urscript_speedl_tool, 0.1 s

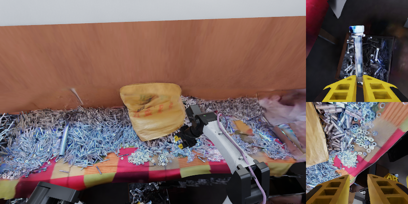R 137 696 372, -42 91 5, 45 26 -86, 23. L -59 892 124, 50 74 46, 40 27 -87, 7. Camera 1189, 1 73 69, 100 -1 0

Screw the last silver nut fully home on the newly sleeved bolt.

speedl(in_tool([0.008, 0.008, -0.003, 0.00, 0.05, 0.01]), a=5) # right
rq_move(192) # right
speedl(in_tool([-0.075, 0.037, 0.075, -0.31, -0.20, 0.11]), a=5) # left
rq_move(255) # left
